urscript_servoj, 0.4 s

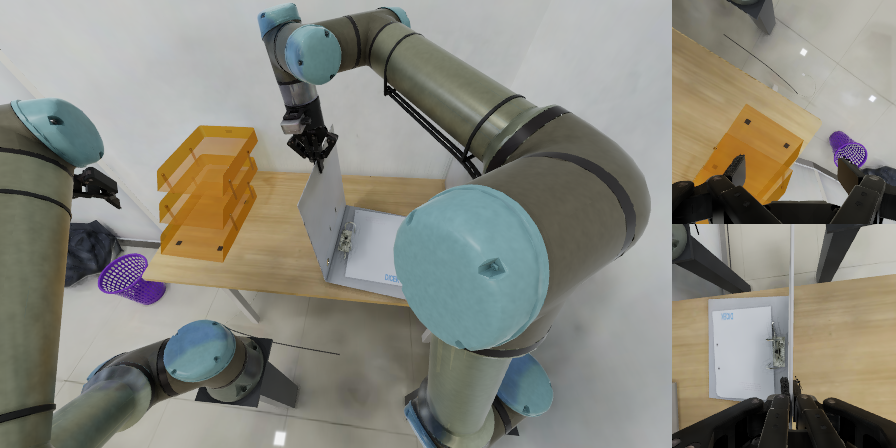R joints 123 -73 66 -76 -95 41, 429 100 354, -6 -13 -99, 12 98 -14, 4. L joints 114 -126 110 -90 -89 -5, 212 553 393, 22 14 -97, -50 86 1, 88. Camera -102 -11 771, 63 9 -77, 9 -100 -5
servoj([2.1408, -1.2729, 1.1491, -1.3277, -1.6640, 0.7205]) # right
rq_move(242) # right
servoj([1.9925, -2.1970, 1.9253, -1.5680, -1.5486, -0.0869]) # left
rq_move(0) # left

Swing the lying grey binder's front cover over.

servoj([2.4937, -0.9183, 0.8487, -0.9264, -1.8910, 1.0927]) # right
rq_move(255) # right
